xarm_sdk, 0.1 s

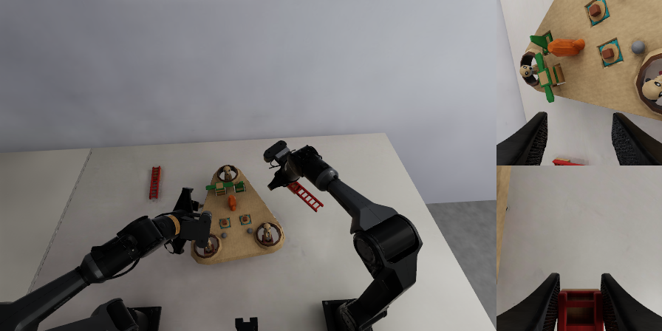R 399 -154 186, 41 11 -91, 56 -82 16, 31. L 235 111 251, 58 -29 -76, -75 20 -64, 50. Camera -96 -35 887, 62 0 -79, -3 -100 -3
right.set_servo_cartesian([399.1, -153.8, 186.3, 170.3, -23.2, 38.1])
right.set_gripper_position(262)
left.set_servo_cartesian([234.8, 111.4, 250.8, -140.3, -5.9, -109.7])
left.set_gripper_position(424)

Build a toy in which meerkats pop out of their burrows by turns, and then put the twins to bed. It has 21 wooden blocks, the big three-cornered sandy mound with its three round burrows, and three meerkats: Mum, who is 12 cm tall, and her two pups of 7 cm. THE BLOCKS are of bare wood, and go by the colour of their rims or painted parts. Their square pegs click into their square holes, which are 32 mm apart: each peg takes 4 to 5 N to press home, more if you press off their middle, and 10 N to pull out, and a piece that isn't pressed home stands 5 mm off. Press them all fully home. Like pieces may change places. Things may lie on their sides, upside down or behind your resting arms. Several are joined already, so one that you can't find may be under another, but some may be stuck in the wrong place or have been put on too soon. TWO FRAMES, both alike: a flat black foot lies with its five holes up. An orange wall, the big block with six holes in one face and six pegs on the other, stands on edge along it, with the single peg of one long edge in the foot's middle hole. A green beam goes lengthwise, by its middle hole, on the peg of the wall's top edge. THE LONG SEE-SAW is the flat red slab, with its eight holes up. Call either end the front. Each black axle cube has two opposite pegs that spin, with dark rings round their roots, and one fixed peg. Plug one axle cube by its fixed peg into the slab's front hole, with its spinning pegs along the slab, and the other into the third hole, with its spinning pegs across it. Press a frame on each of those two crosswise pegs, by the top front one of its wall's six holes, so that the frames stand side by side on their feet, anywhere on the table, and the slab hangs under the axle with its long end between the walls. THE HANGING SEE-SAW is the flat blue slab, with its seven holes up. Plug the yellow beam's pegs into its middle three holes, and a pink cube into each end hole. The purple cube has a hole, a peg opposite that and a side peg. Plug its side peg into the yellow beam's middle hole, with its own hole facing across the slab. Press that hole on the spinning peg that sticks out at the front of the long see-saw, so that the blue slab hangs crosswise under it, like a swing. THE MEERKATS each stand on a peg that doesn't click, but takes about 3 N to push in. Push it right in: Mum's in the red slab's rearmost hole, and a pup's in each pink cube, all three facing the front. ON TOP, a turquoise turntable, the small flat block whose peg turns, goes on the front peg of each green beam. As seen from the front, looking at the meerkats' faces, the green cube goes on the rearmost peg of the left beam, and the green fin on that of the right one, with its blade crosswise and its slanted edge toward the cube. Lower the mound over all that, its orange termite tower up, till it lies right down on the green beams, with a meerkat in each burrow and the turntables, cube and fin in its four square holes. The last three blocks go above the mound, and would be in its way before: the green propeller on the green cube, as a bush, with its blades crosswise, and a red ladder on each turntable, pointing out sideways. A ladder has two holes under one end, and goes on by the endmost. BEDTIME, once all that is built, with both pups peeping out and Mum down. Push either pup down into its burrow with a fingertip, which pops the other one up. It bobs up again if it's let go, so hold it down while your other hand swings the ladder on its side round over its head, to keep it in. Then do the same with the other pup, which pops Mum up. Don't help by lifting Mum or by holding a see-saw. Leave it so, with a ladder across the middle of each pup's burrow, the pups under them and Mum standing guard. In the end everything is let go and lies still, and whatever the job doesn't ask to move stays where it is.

right.set_servo_cartesian([393.7, -126.5, 204.5, 170.6, -23.6, 46.6])
right.set_gripper_position(0)
left.set_servo_cartesian([219.2, 110.9, 247.1, -133.9, -2.3, -115.9])
left.set_gripper_position(418)
